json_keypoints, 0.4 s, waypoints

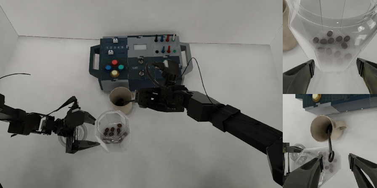R 339 -19 172, 35 47 -81, 10 -88 -46, 40. L 271 148 56, 6 -80 -59, -99 -10 3, 66. Camera -4 -13 869, 47 1 -88, 3 -100 0
{"right": {"points": [296.8, -75.2, 269.7, 335.6, 7.2, 186.1, 341.5, -45.6, 158.3]}, "left": {"points": [263.4, 244.1, 127.3, 228.5, 143.7, 57.1, 313.6, 152.0, 55.0]}}

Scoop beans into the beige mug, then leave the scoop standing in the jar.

{"right": {"points": [304.3, -62.4, 259.2, 354.6, 15.6, 178.5, 342.5, -27.2, 147.7]}, "left": {"points": [263.4, 244.1, 127.3, 228.1, 143.7, 57.1, 314.0, 152.0, 55.0]}}
